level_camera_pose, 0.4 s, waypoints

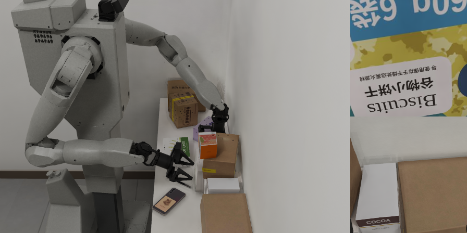R 62 1148 1286, 93 36 -10, -11 1 -99, 89. L 221 1358 1743, -3 100 5, -1 -5 100, 71. Camera 1421, 0 56 83, 100 0 0
R516787571593536490489501401089 L555839686497600505499495600071

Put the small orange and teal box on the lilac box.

L551817683495600504468495594065
